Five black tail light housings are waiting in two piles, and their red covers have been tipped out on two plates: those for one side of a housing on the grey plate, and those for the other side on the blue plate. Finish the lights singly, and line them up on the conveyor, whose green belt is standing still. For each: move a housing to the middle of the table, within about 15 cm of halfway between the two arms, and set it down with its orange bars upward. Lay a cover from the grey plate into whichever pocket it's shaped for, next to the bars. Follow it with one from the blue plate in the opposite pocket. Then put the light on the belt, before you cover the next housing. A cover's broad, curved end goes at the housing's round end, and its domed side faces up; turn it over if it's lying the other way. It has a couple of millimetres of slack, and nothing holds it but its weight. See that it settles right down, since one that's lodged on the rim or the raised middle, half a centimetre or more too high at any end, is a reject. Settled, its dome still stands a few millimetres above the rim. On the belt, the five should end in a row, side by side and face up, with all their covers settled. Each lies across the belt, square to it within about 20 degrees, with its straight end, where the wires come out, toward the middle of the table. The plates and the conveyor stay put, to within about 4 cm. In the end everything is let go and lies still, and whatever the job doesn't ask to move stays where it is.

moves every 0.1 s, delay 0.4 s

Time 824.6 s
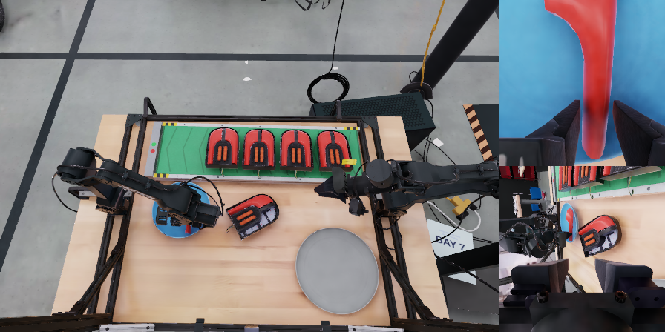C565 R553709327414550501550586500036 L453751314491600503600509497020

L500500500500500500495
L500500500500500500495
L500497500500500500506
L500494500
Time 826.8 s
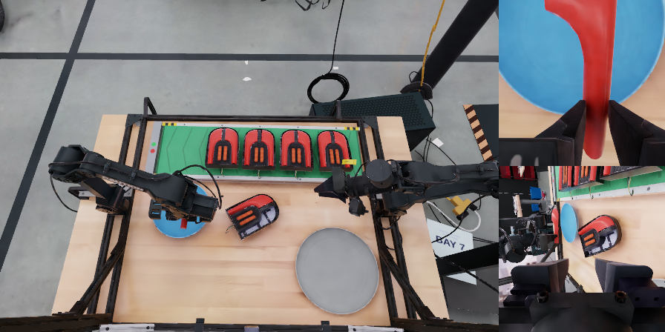C565 R553709327414550501550586500036 L455732314491600502599509495016

L548499493497524498500
L550502493498526497500
L550505494498527497500
L549508495498526497500
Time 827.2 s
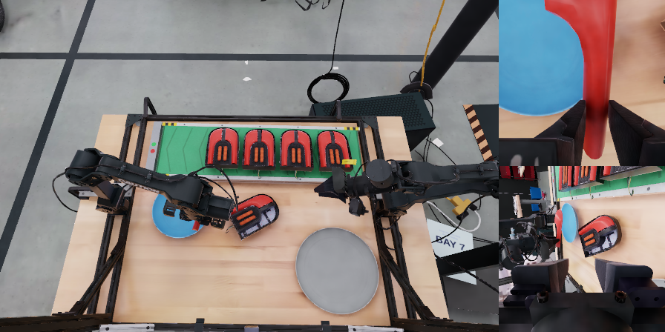C565 R553709327414550501550586500036 L469730312494600501595506471016

L544510496498525497500
L540512497499524497500
L534512498499521497500
L527512499500517498500
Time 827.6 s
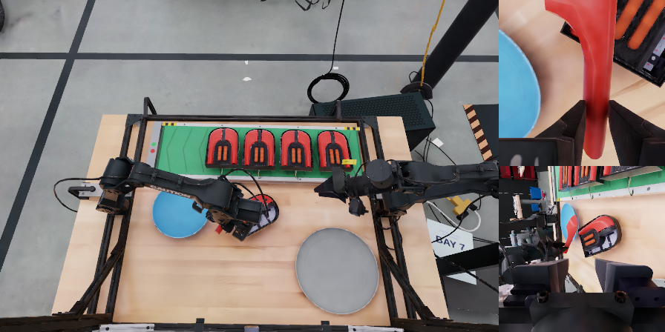C565 R553709327414550501550586500036 L489733309497600499579502438016

L519509499500513498500
L512506499500508499500
L505503500499503499500
hold
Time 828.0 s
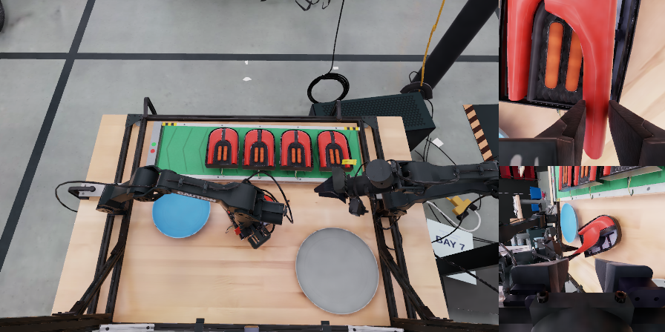C565 R553709327414550501550586500036 L503738308500600498557498418016

hold
hold
hold
hold
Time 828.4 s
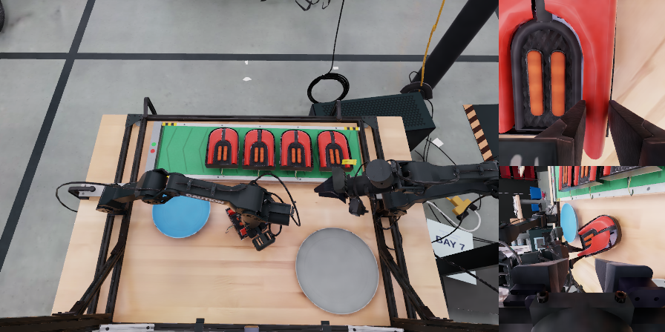C565 R553709327414550501550586500036 L506740308500600497552497414016

hold
L500505500498500498500
L501510500496501496500
L500510500497501497500
L500507500
L500505500
L498505499
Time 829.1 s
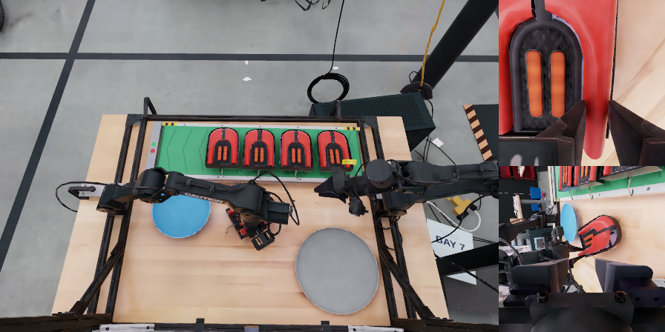C565 R553709327414550501550586500036 L506742308503600494552493415016

L500505499
L499506499
L499505500
L498505499
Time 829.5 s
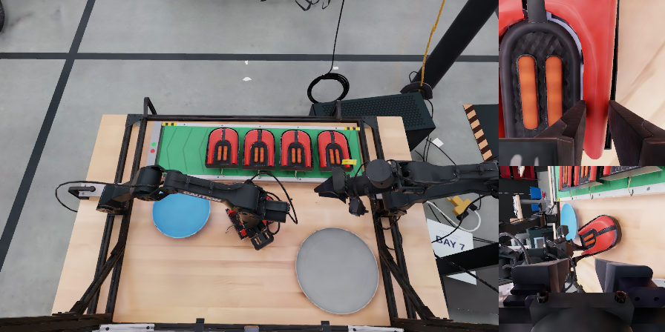C565 R553709327414550501550586500036 L506744308504600493551492414016

L498502499
L497501498
L498500499
hold
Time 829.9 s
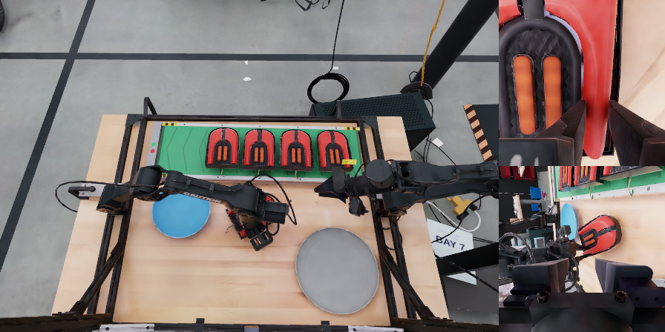C565 R553709327414550501550586500036 L505746308504600493551492414016

L499500500500500501514
L499500500500500501510
L500500500500500500506
hold
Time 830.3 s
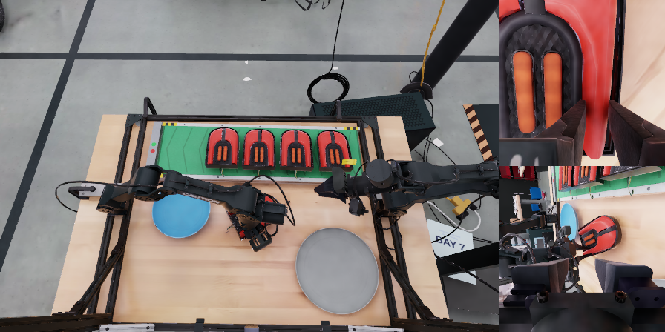C565 R553709327414550501550586500036 L505746308505600493551492414016

hold
hold
L500495500
L500490500
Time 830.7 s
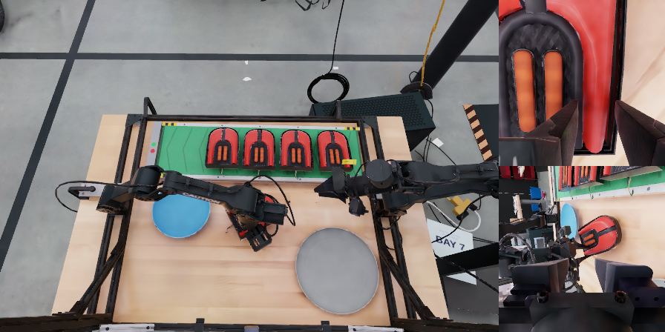C565 R553709327414550501550586500036 L504746308504600493551492414026

L500487499
L500487500
L500475500499500496540
L499464500498500492540
L500457500498500490540
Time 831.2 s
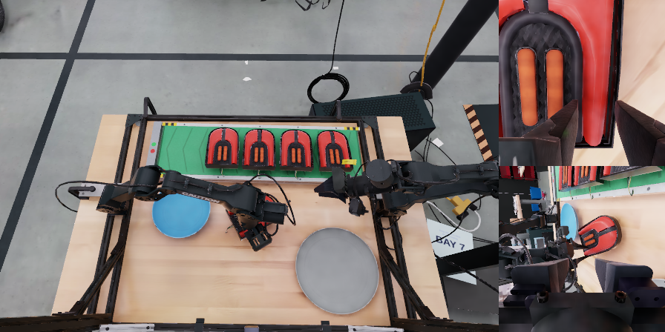C565 R553709327414550501550586500036 L504743308504600493551492414026

L500458500499500490522
L500458500499500490510
L500458500498500490500
L500458500498500490500
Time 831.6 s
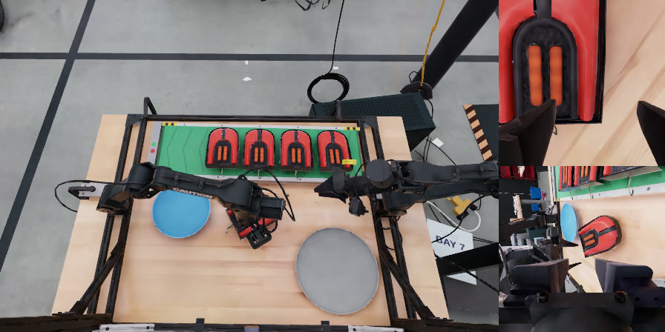C565 R553709327414550501550586500036 L505731308512599491550486415069

L500458500498500490500
L500458500498500490500
L500458500498500490500
L500474499499500494500
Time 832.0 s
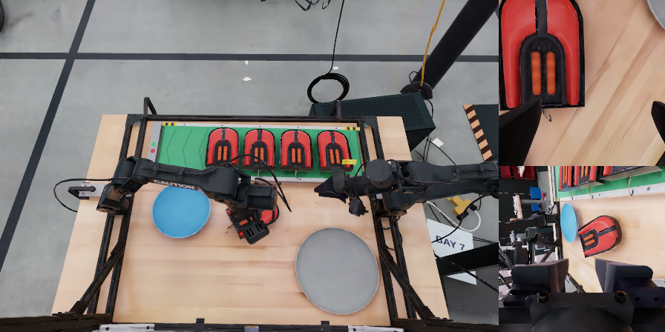C565 R553709327414550501550586500036 L505714308526596489548478415079

L500491499
hold
hold
hold
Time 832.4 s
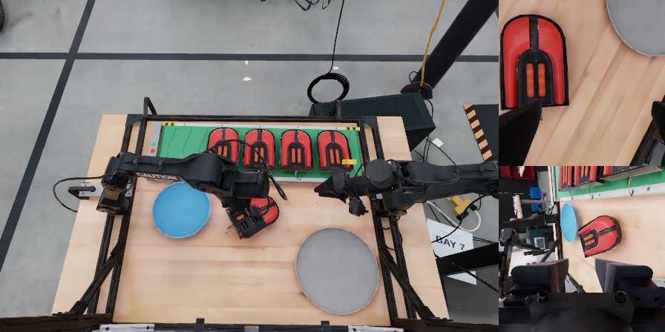C565 R553709327414550501550586500036 L506699308538592487544470416079

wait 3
L500501501501500499500
L501503501503503498500
L502508499506506497500
L503511499509510496500
L503515500513512494500
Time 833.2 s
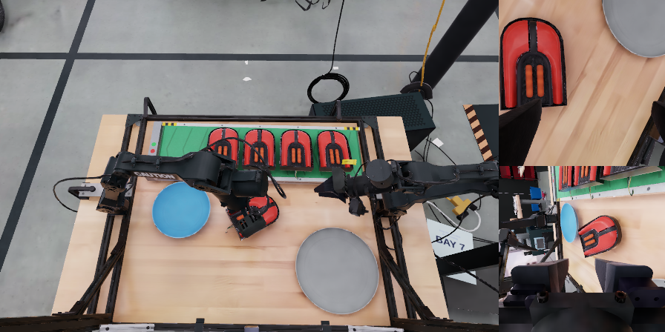C565 R553709327414550501550586500036 L506700307537592487544470415079

L502518500516515493500
L501521500518516493500
L498523500519517493500
L496525502521518493500
